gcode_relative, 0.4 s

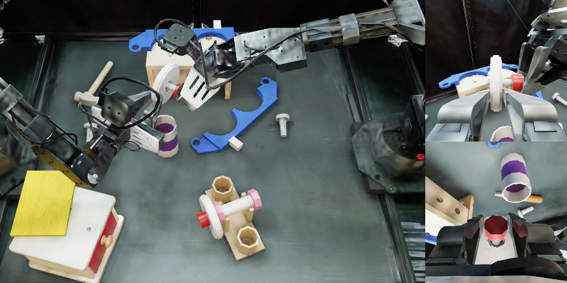R 65 23 180, 28 50 -82, -87 49 1, 29. L 50 87 191, 87 -49 -4, -50 -87 -7, 16. Camera -500 -11 857, 55 -3 -84, -2 -100 2

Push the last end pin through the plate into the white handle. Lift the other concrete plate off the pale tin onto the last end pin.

T1 G91 G1 X4.4 Y7.2 Z0.9 A0.0 B0.0 C0.0 S16.1
T2 G91 G1 X-0.2 Y-0.5 Z1.0 A-0.1 B-0.2 C-0.1 S0.0
